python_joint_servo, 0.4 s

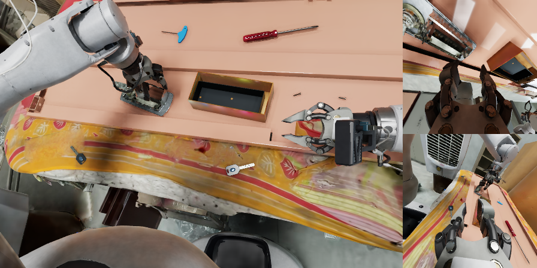R joints -46 -15 34 -94 -83 -44 -66, 346 -194 208, 0 100 0, 91 0 42, 24. L joints -18 -64 23 -69 -46 57 -60, 499 159 118, -5 -6 -100, 40 -92 3, 43. Camera 148 -198 732, 32 31 -90, 11 -95 -29
right.servo_j([-0.800, -0.260, 0.585, -1.644, -1.452, -0.767, -1.148])
right.gripper.move(0.024)
left.servo_j([-0.319, -1.116, 0.397, -1.203, -0.811, 0.988, -1.046])
left.gripper.move(0.043)

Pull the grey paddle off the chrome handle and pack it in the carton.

left.servo_j([-0.619, -1.174, 0.912, -1.360, -2.014, 1.000, -0.111])
left.gripper.move(0.044)
